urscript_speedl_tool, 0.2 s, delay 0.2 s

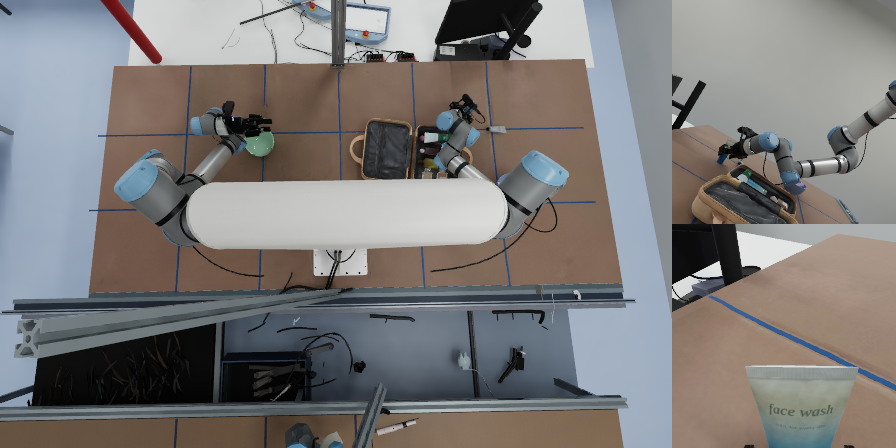R 666 1570 865, 61 64 47, 61 0 -79, 61. L -286 1324 667, 100 0 2, 1 -50 -87, 57. Camera 1620, 0 98 18, 100 0 0

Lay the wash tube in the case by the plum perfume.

speedl(in_tool([-0.001, -0.002, -0.001, 0.00, 0.00, 0.00]), a=5) # right
rq_move(77) # right
speedl(in_tool([0.000, 0.000, 0.000, 0.00, 0.00, 0.00]), a=5) # left
rq_move(90) # left
